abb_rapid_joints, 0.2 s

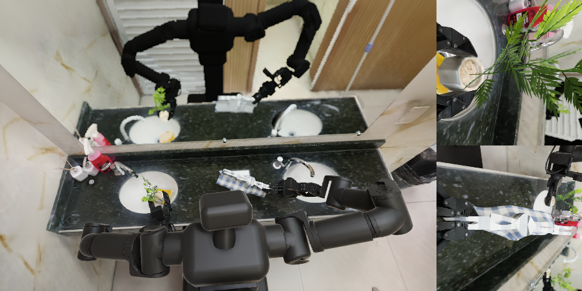R joints 4 -116 47 -126 -44 -31 15, 287 -225 144, 25 76 -60, 97 -21 15, 7. L joints 148 108 71 -121 36 -45 90, 307 331 61, 90 32 -30, 34 -94 1, 59. Camera -95 13 1272, 49 -1 -87, -5 -100 -1
T_ROB_R: MoveAbsJ [4.4,-115.7,47.4,-125.6,-43.6,-31.4,15.3], vmax, fine, tool0;
T_ROB_R: g_MoveTo 6.9;
T_ROB_L: MoveAbsJ [148.4,108.4,70.7,-120.9,36.3,-45.2,89.9], vmax, fine, tool0;
T_ROB_L: g_MoveTo 58.9;

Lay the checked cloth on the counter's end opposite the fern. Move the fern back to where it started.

T_ROB_R: MoveAbsJ [1.3,-118.5,69.7,-120.3,-40.4,-52.6,4.0], vmax, fine, tool0;
T_ROB_R: g_MoveTo 0.0;
T_ROB_L: MoveAbsJ [159.2,103.2,79.0,-118.2,36.7,-52.5,89.9], vmax, fine, tool0;
T_ROB_L: g_MoveTo 46.4;
